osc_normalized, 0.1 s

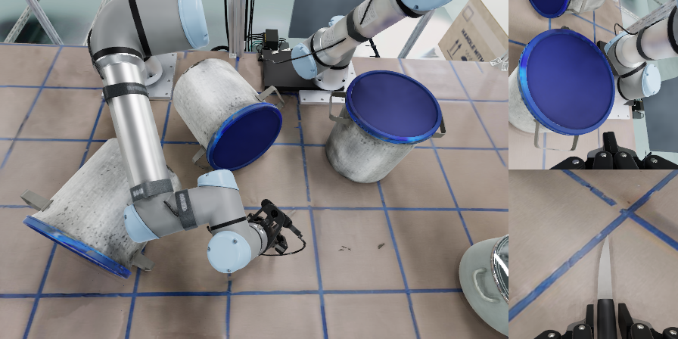R 622 112 18, -41 40 -82, 70 71 0, 25. L 443 563 449, -58 -43 -69, -77 4 63, 1. Camera 867 4 795, -49 6 -87, 2 100 6

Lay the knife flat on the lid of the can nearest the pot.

[0.003, 0.000, 0.000, 0.000, 0.000, 0.000, 0.43, 0.000, 0.000, 0.000, 0.000, 0.000, 0.000, 1.00]
